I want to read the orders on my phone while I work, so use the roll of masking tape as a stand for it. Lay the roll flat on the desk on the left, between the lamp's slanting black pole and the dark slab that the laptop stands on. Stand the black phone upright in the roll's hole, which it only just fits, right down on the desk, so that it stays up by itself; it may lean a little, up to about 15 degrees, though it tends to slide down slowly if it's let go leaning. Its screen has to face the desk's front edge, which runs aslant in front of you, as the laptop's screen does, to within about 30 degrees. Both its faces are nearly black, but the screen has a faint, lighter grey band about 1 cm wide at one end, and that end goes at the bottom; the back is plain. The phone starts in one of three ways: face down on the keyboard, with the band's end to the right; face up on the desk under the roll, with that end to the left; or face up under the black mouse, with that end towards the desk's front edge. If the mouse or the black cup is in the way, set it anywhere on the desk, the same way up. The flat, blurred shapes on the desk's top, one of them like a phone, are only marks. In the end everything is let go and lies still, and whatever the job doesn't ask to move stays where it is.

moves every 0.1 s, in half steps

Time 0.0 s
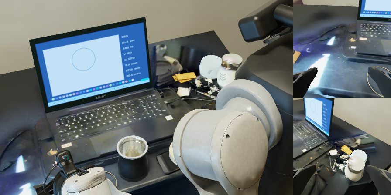C539 R592666528424558531537499593083e659668444 L452699419460560569587501550083e545686344

L503498510500502500500e496500501
L515494534502512502500e486504502
L529486569506524503500e472506504
L549480597508534503500e458508505
L570478616508544503500e447510509
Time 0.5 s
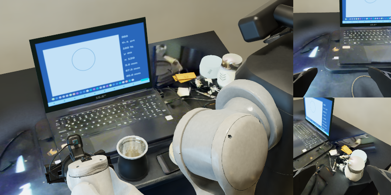C539 R592666528424558531537499593083e659668444 L460696435473556578595500532083e538687344

L591476623507552505500e437508512
L610480619505558505500e431506511
L627486607501562506500e427500512
L639498589497564508500e423496514
L645508564495564509500e425492512
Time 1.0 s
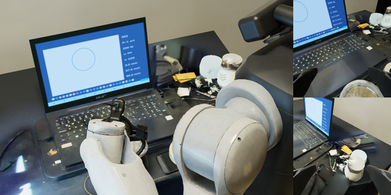C539 R592666528424558531537499593083e659668444 L492693462515555582597506478083e520687347

L644522538491564509500e427486512
L635536513487560510500e429482511
L622546488483556508500e433478509
L603552470481552509500e439476508
L583554459481544509500e446476507
